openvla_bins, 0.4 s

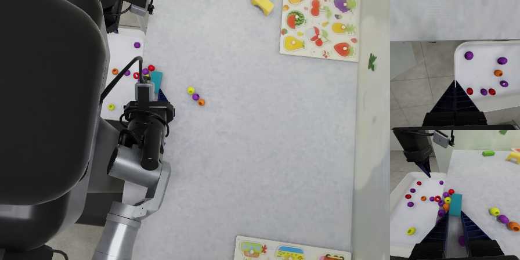R -111 -104 940, -1 -70 71, 100 0 1, 30. L -226 -288 1015, 7 30 95, -11 95 -30, 2. Camera 923, 0 -17 -98

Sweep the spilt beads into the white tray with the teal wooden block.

110 121 130 128 124 102 0 128 128 128 128 128 128 0
